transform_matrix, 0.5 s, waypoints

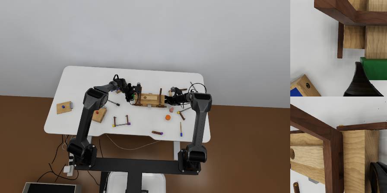R 425 -186 47, 25 60 -76, -5 -78 -63, 0. L 437 71 72, 1 -24 -97, -100 -2 -1, 44. Camera -146 -27 1200, 47 0 -89, 5 -100 2
right matrix: 0.966 -0.054 0.252 0.425 -0.199 -0.777 0.597 -0.186 0.164 -0.627 -0.761 0.047; gripper: 0.000
left matrix: 0.018 -1.000 0.012 0.437 -0.972 -0.020 -0.236 0.071 0.236 -0.007 -0.972 0.072; gripper: 0.044

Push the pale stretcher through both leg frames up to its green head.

right matrix: 0.962 -0.058 0.266 0.428 -0.208 -0.786 0.583 -0.190 0.175 -0.616 -0.768 0.048
left matrix: 0.027 -0.999 0.016 0.435 -0.972 -0.030 -0.231 0.067 0.232 -0.010 -0.973 0.070; gripper: 0.000
